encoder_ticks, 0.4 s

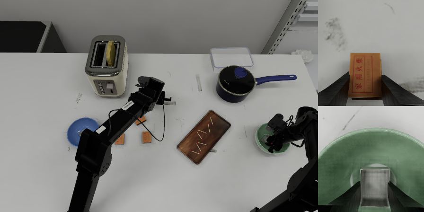R joints -28 108 82 -62 -13 -70, 326 -448 23, 16 18 -97, 66 -75 -3, 33. L joints -31 128 109 -27 -16 -13, 535 48 58, 67 -10 -73, -16 -99 -1, 37. Camera -14 23 902, 50 0 -87, 0 -100 1
1725,3280,2986,1339,1904,1257,33,1697,3507,3283,1744,1862,1894,37

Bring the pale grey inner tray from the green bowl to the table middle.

1725,3278,2985,1340,1903,1257,31,1696,3508,3276,1751,1866,1894,51
